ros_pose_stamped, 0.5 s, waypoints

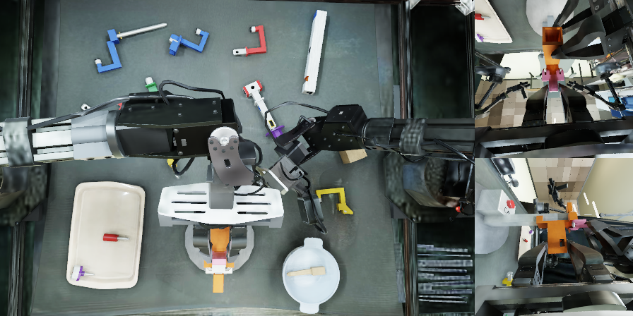R -74 -6 174, -70 71 1, 0 -1 100, 36. L -114 1 251, -71 1 -70, -1 -100 0, 19. Camera -3 -2 699, 7 -5 -100, 0 -100 5
right_pose: {position: {x: -0.0745, y: -0.0060, z: 0.1741}, orientation: {x: 0.272, y: -0.650, z: -0.657, w: 0.267}}
right_gripper: {position: 0.0360}
left_pose: {position: {x: -0.1138, y: 0.0010, z: 0.2511}, orientation: {x: -0.923, y: 0.006, z: 0.385, w: 0.002}}
left_gripper: {position: 0.0191}

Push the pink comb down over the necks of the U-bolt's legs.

right_pose: {position: {x: -0.0864, y: -0.0098, z: 0.1708}, orientation: {x: 0.283, y: -0.648, z: -0.650, w: 0.279}}
right_gripper: {position: 0.0000}
left_pose: {position: {x: -0.1157, y: 0.0015, z: 0.2410}, orientation: {x: -0.923, y: 0.006, z: 0.385, w: 0.003}}
left_gripper: {position: 0.0000}
